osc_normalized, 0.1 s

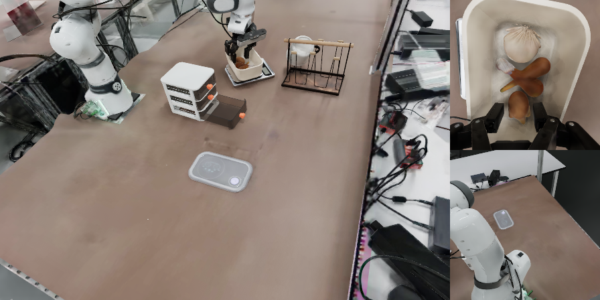R 428 383 61, -18 12 -98, -64 -77 2, 46. Camera 885 -609 708, -35 56 -75, 91 41 -12

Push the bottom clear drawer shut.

[0.000, 0.000, 0.000, 0.000, 0.000, 0.000, -0.63]
